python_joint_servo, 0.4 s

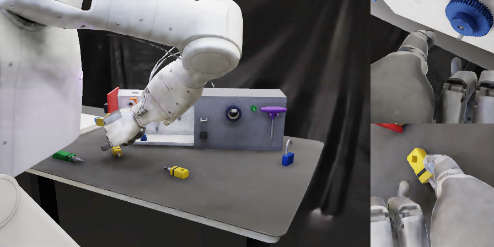R joints 77 -50 -22 98 131 -45 -10, 336 -44 38, 54 63 -56, 76 -65 -1, 35, tips -45 -77 198, -42 -119 196, -23 -77 97, -3 -80 91, 15 -86 82. L joints 49 -58 20 51 -72 -2 17, 541 435 65, 31 -55 -78, 87 48 0, 41, tips -46 74 199, -44 123 199, -20 77 100, 0 78 93, 19 82 85. Camera -416 -695 397, 84 46 -29, 48 -87 0
right.servo_j([1.341, -0.871, -0.383, 1.704, 2.281, -0.780, -0.168])
right.gripper.move(0.035)
right.move_thumb(-0.045, -0.077, 0.198)
right.move_index(-0.042, -0.119, 0.196)
right.move_middle(-0.023, -0.077, 0.097)
right.move_ring(-0.003, -0.080, 0.091)
right.move_little(0.015, -0.086, 0.082)
left.servo_j([0.853, -1.016, 0.355, 0.898, -1.261, -0.027, 0.304])
left.gripper.move(0.041)
left.move_thumb(-0.046, 0.074, 0.199)
left.move_index(-0.044, 0.123, 0.199)
left.move_middle(-0.020, 0.077, 0.100)
left.move_ring(0.000, 0.078, 0.093)
left.move_little(0.019, 0.082, 0.085)

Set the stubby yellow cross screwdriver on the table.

right.servo_j([1.310, -0.817, -0.382, 1.635, 2.261, -0.764, -0.196])
right.gripper.move(0.038)
right.move_middle(-0.023, -0.077, 0.098)
right.move_little(0.015, -0.087, 0.082)
left.gripper.move(0.044)
